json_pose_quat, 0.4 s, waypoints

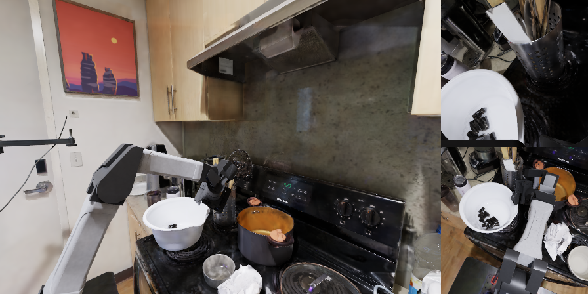R 486 61 185, 50 63 -59, 49 -77 -40, 66. Camera 29 -444 530, 72 68 -14, 68 -73 -1
{"arm": {"position": [0.486, 0.061, 0.185], "rotation": [0.295, -0.876, -0.165, -0.344], "gripper": 0.066}}

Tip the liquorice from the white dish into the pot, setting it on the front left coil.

{"arm": {"position": [0.477, 0.062, 0.172], "rotation": [0.306, -0.885, -0.154, -0.316]}}
